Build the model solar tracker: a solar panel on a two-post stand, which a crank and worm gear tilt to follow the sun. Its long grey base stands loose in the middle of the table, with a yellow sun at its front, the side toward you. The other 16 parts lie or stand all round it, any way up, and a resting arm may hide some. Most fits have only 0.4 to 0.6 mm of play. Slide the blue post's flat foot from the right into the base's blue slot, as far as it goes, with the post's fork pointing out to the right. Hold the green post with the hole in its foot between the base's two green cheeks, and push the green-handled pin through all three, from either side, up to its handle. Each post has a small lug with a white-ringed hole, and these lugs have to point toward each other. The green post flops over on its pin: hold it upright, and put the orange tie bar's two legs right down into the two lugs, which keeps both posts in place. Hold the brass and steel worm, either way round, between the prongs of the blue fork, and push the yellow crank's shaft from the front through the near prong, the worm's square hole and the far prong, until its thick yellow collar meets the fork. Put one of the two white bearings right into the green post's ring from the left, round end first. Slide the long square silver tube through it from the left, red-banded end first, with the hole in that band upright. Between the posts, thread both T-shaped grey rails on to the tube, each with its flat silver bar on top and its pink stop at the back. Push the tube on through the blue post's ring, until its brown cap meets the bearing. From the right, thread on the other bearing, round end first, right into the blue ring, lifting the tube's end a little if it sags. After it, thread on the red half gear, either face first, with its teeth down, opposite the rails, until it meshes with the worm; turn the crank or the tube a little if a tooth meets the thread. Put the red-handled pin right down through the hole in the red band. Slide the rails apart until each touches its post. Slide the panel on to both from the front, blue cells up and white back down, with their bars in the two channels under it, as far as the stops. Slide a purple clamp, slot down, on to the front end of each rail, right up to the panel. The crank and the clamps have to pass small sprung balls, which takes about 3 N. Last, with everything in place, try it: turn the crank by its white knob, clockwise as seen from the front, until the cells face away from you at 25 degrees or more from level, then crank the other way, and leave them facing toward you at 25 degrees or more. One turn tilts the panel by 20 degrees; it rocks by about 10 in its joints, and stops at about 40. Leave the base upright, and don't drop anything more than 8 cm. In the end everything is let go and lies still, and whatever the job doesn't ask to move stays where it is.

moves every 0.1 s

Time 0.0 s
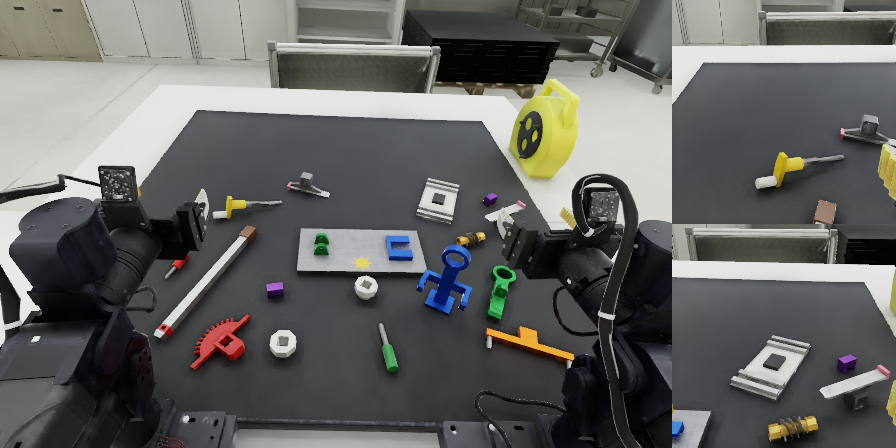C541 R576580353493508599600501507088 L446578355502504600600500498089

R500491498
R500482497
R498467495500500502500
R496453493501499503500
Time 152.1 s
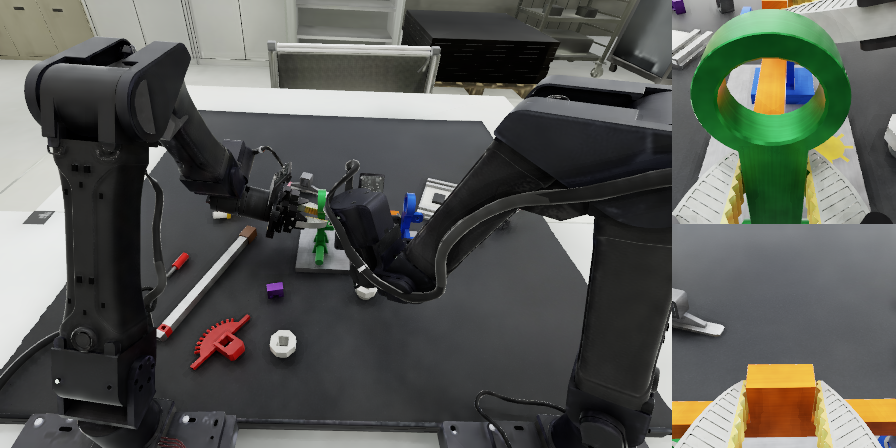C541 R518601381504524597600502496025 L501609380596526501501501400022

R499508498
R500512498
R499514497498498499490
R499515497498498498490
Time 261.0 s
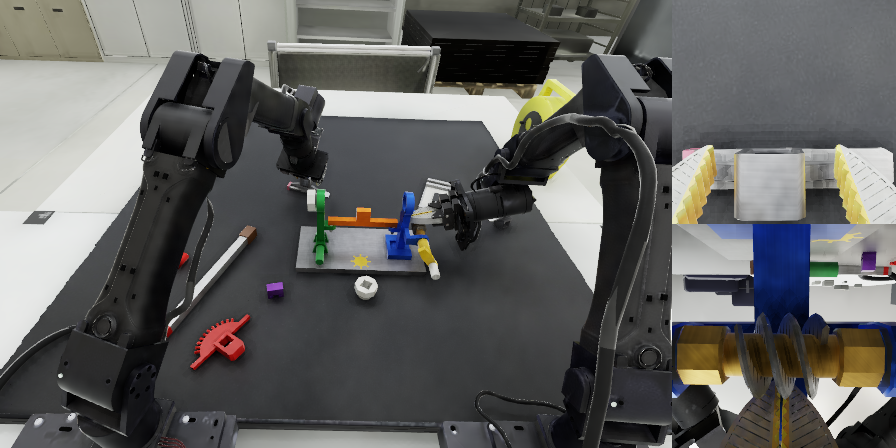C541 R540607380404529501499499400000 L489623433506586551596510472050

hold
hold
L499500500499500499460
L499500501499500499460
L499500500499500499472
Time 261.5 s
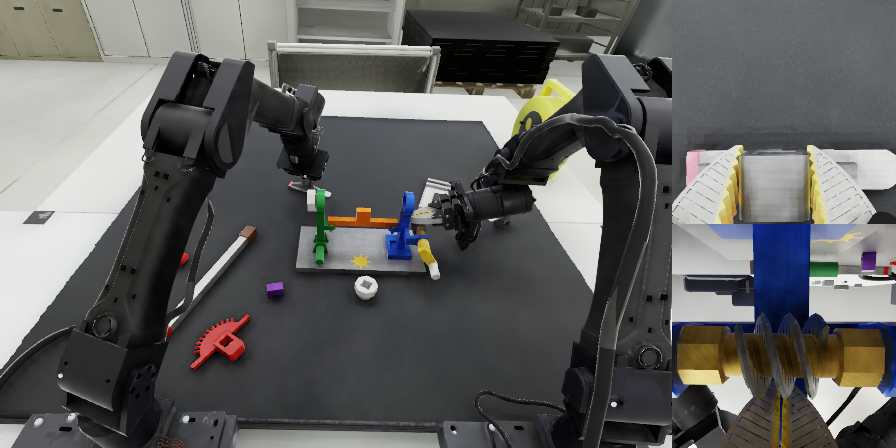C541 R540607380404529501499499400000 L489623434507586551596509472026

L498501499499500500475
L498501499499500500475
L498501498499500500475
L498495498
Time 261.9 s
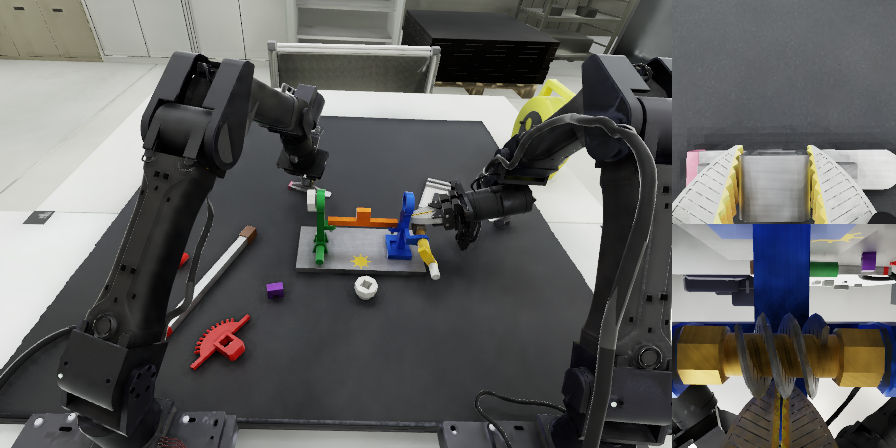C541 R540607380404529501499499400000 L489623434507586551596509472026

L499489498500499501490
L499477499
L500466500
L501467503504499500490
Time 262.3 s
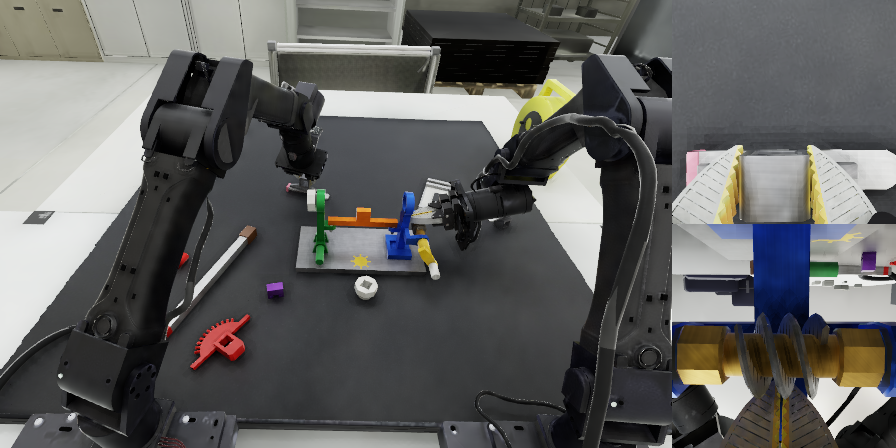C541 R540607380404529501499499400000 L489622432506588546595509471026

L502469507506500499490
L502472506506500499490
L502472506506500499490
L502472506506500499490
L502472506506500499490
L502473505506500499490
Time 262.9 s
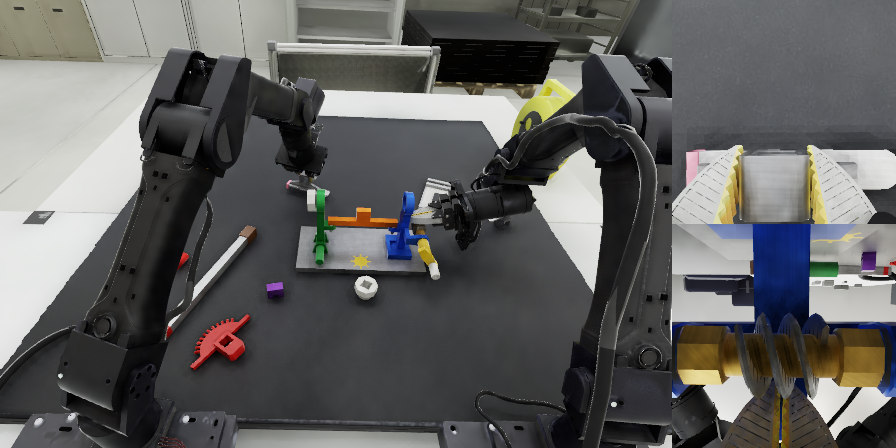C541 R540607380404529501499499400000 L489619432506588548595509471026

L502477505505500499490
L501488503
hold
L500505499
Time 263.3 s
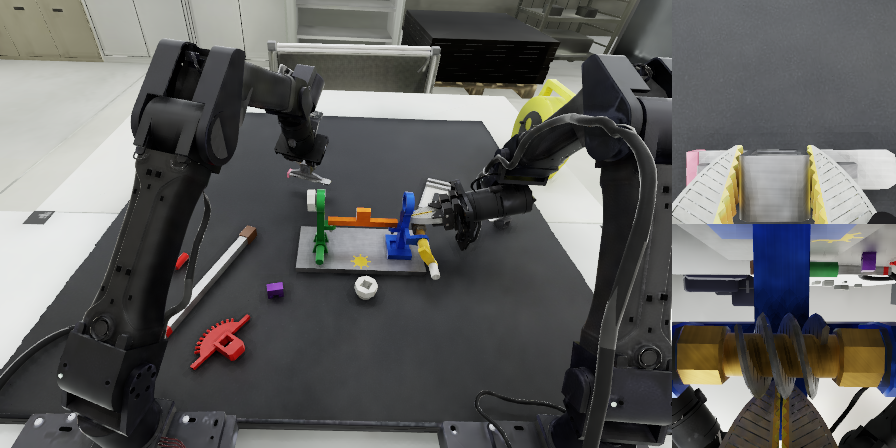C541 R540607380404529501499499400000 L489613433507586551596509472026

L500505499
L500505499
L500505499
L500505499
L500505498
L500505498
L500505498
L500505498
L500505498
L499505498
L499505498
L500505498
L500504499
L499504499
R503491501 L503489498500499499490
R507481502502500500500 L506473497502499497490
R508475505505499500500 L509459494504498495490
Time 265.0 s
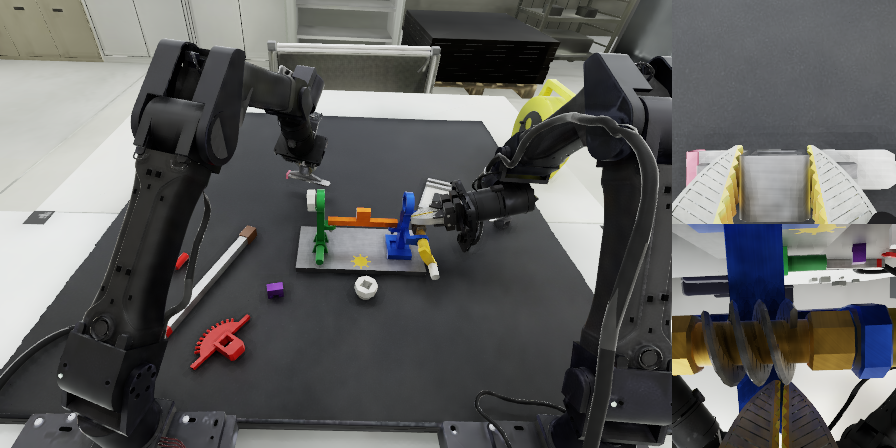C541 R540606378404529499499494400000 L489614433506586550596509472026

R510472511511499499500 L515444493507497492490
R511473514514500499500 L518434490508497490490
R514465513516499498514 L522429482509496487490
R516457512518499497513 L524430474509495485490
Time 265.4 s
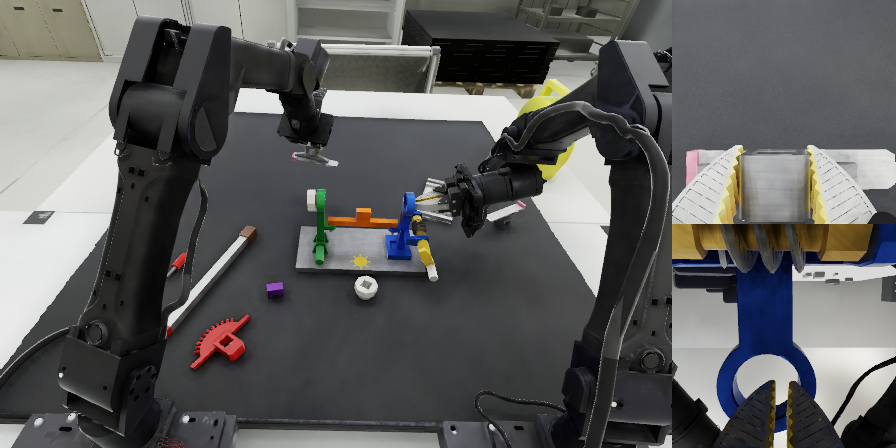C541 R540596378404528498502500400008 L493597429511582557597505475026

R516445510523497497532 L526431467509494482490
R516437508528496496523 L527430465510494480490
R513437502530495495511 L525433460509494478490
R510440496530495495500 L524437457509494476490
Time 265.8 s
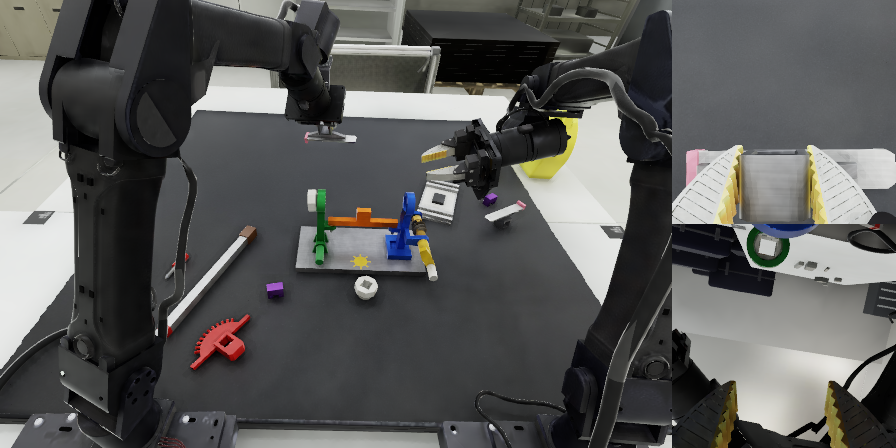C541 R540574376404529498508520402035 L501578418521572566597491479026

R504446488524495495500 L523443452507494474490
R498452483519495495500 L521448448506495473490
R494469484510496495500 L517457451504496473490
R494484488504498496500 L514465455503497475490
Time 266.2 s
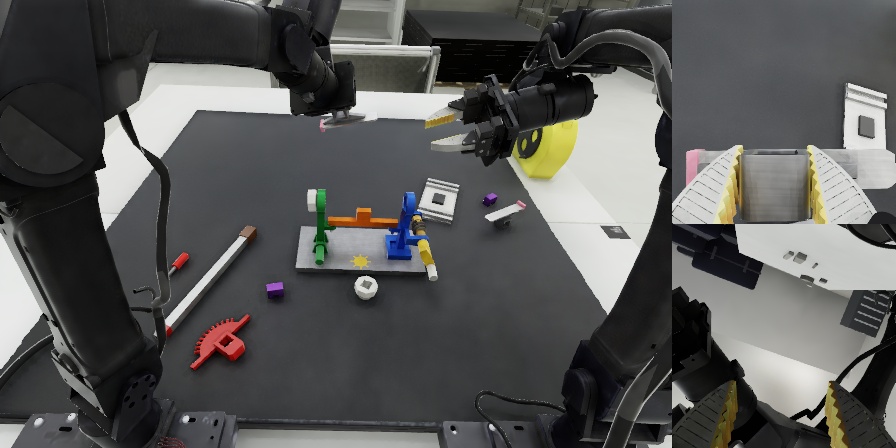C541 R536558369405530497514536408035 L507563402533559574594470481026

R497495493498500496500 L512474463502498478490
R503502499497501496500 L512479462501499478490
R507506503497502496500 L511481459501500477490
R510508505498503497500 L509483464500500480490
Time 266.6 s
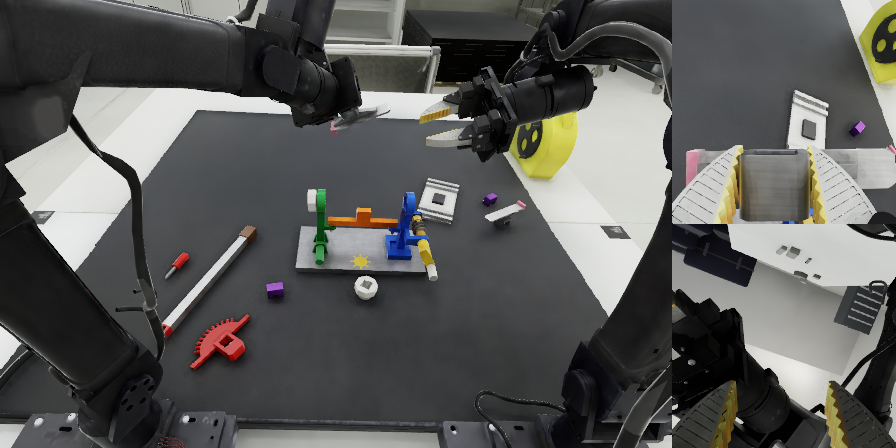C541 R534556366405530495516534407035 L510558391543548577586453481026

R510508506499503497500 L509484463499501478490
R510508505499502497500 L509488461500502476490
R510506506500502497500 L507493469498502481490
R509506506500502497500 L508496468497503480490
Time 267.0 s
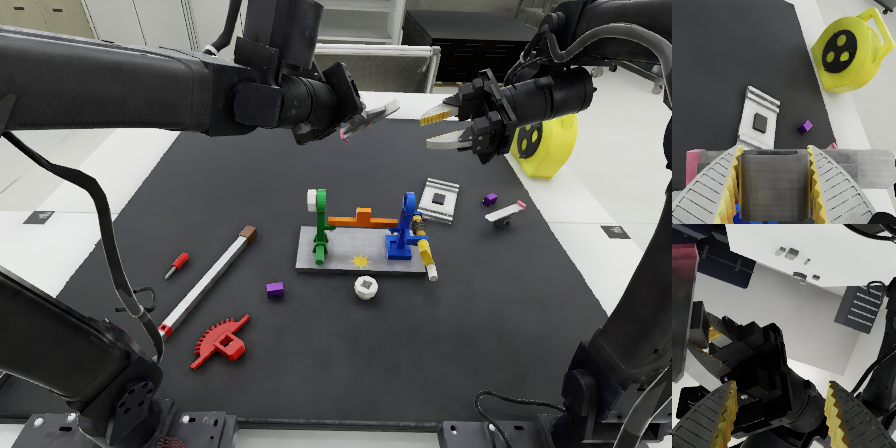C541 R534556366405531495516533407035 L511555380552536577575437479026

R507505506500502497500 L510498467498504478490
R506504505 L508501472497504482490
R504502504 L509505477496504483490
R502501504 L511507481497504483490
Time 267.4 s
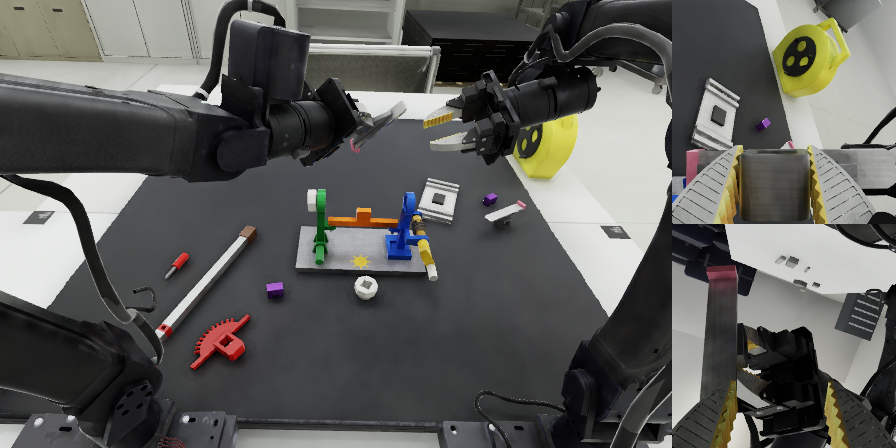C541 R536557366406533496516533407035 L513557373559525577562425477026

R501500503 L512512479496505484490
R500500503 L509508484496504488490
R500500503 L508505491497503491490
R500500502 L509503496498503493490
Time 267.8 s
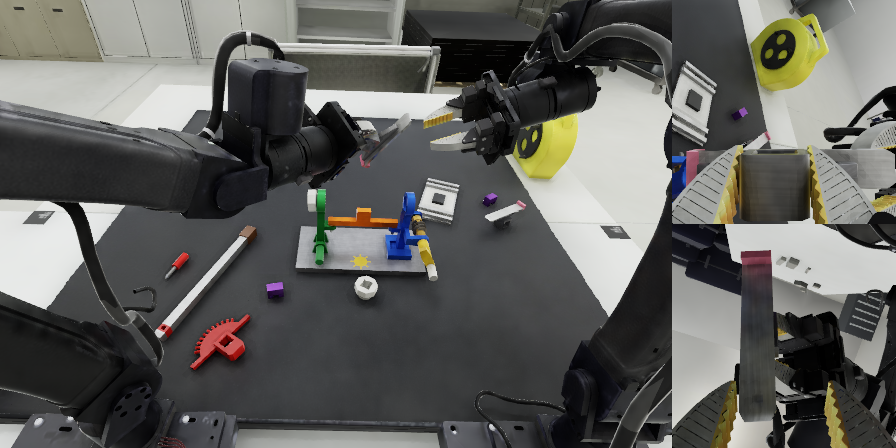C541 R536558367406533496515532407035 L515560369563519575553418476026

L509506498498503495490
L510511499497503497490
L510512499497503498490
L510510499498503498490
